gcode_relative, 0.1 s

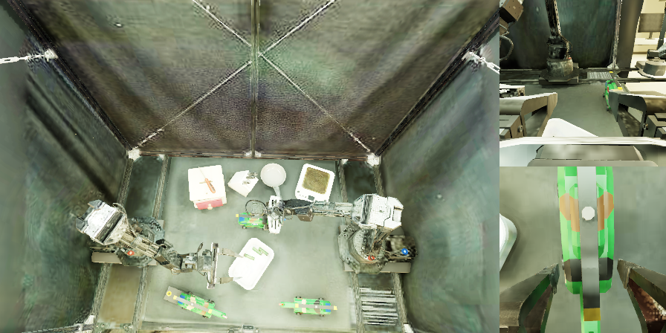R 102 -60 61, 1 40 -91, 100 -3 -1, 61. L -108 36 196, -2 -99 -10, -100 2 -1, 62. Camera -216 -3 1244, 43 1 -90, 3 -100 0

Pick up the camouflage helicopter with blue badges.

T1 G91 G1 X0.0 Y0.0 Z0.0 A0.0 B0.0 C0.0 S20.7
T2 G91 G1 X0.0 Y0.0 Z0.0 A0.0 B0.0 C0.0 S62.6
